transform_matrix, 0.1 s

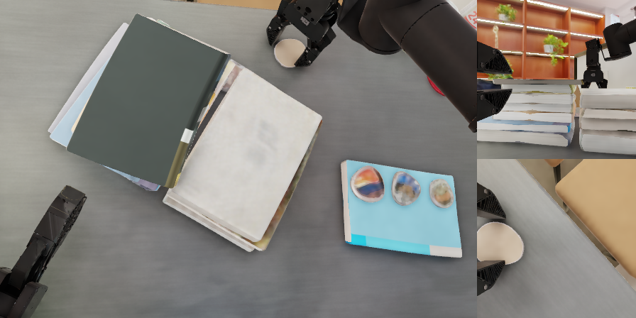R 552 -106 9, 4 -3 -100, -66 -75 0, 55. L 257 258 113, 88 -47 0, 0 0 -100, 21. Camera 144 196 733, 26 -25 -94, -6 -97 24
right matrix: 0.748 -0.662 0.037 0.552 -0.662 -0.749 -0.030 -0.106 0.048 -0.002 -0.999 0.009; gripper: 0.055
left matrix: -0.474 0.003 0.880 0.257 -0.880 -0.005 -0.474 0.258 0.003 -1.000 0.005 0.113; gripper: 0.021

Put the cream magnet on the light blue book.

right matrix: 0.749 -0.662 0.035 0.549 -0.661 -0.749 -0.033 -0.109 0.048 0.002 -0.999 0.018; gripper: 0.014
left matrix: -0.473 0.003 0.881 0.257 -0.881 -0.006 -0.473 0.258 0.004 -1.000 0.006 0.114; gripper: 0.022
